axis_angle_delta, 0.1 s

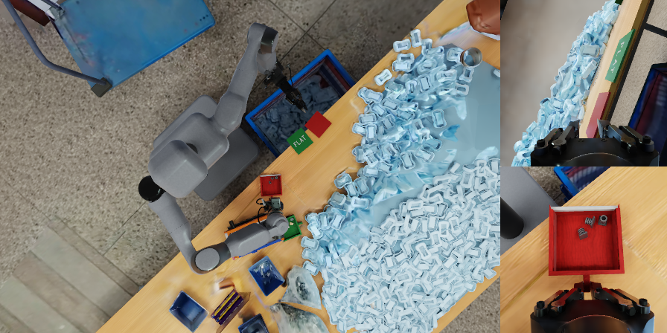R 402 96 24, -20 17 -97, 64 77 0, 9. L 197 515 27, 100 -5 -1, -3 -37 -93, 25. Camera 153 167 2011, 3 -2 -100, 69 72 1

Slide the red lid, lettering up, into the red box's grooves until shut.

right position: 0.0 0.0 0.0; gripper: 0.0
left position: 1.6 0.5 -1.5; rotation: 0.99 -0.09 0.05 14.0; gripper: 2.6
